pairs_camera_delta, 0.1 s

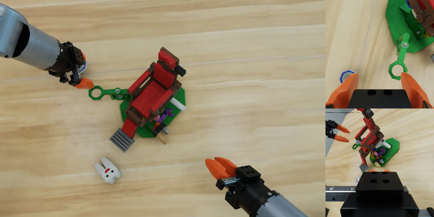R 102 105 563, -50 -43 75, 83 -2 55, 18. L -177 -85 664, 31 14 94, 32 91 -25, 63. Camera 756, 0 -30 -95

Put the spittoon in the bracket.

R: position x=+0 y=+0 z=+0 grip=+1 | L: position x=-7 y=-5 z=+2 rotation rx=+0.1 ry=+0.3 rz=-2.1 grip=+1
